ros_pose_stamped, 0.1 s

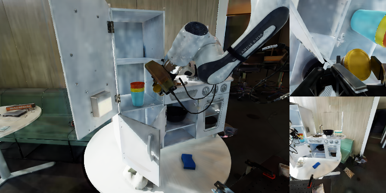R 554 172 22, 68 -3 -73, 71 27 65, 54. Camera -43 549 218, 85 -43 -31, -46 -89 -3
pose: {position: {x: 0.5536, y: 0.1722, z: 0.0215}, orientation: {x: 0.565, y: 0.738, z: 0.213, w: 0.301}}
gripper: {position: 0.0537}

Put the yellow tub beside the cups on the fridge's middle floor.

pose: {position: {x: 0.5628, y: 0.1768, z: 0.0136}, orientation: {x: 0.578, y: 0.728, z: 0.228, w: 0.290}}
gripper: {position: 0.0136}
